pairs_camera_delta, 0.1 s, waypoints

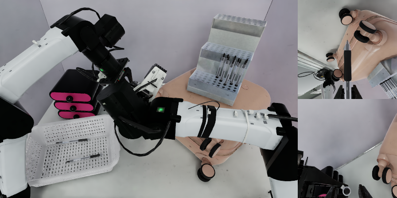R -31 -37 546, 4 -56 83, 81 51 30, 27. L -64 -38 595, 51 57 64, 39 -82 42, 8. Camera 685, 2 -76 -65

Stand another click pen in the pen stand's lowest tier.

R: position x=-1 y=+1 z=+1 rotation rx=+0.3 ry=+0.1 rz=+0.7 grip=+1 | L: position x=+0 y=-1 z=+0 rotation rx=+0.0 ry=-0.1 rz=+0.1 grip=-8
